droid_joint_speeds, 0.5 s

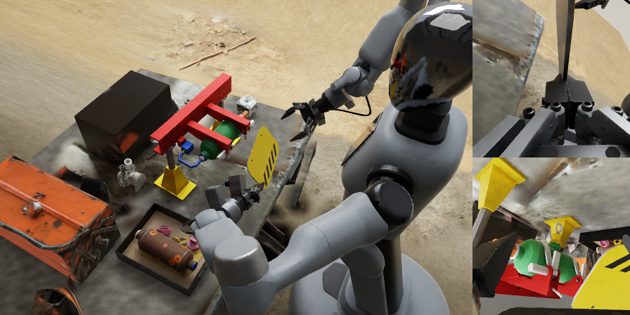R joints 94 42 -167 141 -98 -13 -19, 373 -181 203, 60 43 -67, -70 69 -19, 97. L joints 133 31 -62 -106 -97 -3 49, 338 70 192, -8 -94 -34, -80 -14 58, 3. Camera 40 778 1189, 32 -58 -75, -87 -49 1

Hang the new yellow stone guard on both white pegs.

[-0.02, -0.01, 0.00, -0.01, -0.01, 0.00, -0.01, 0.01, 0.00, 0.08, -0.03, 0.08, 0.08, -0.06, 0.04, 1.00]
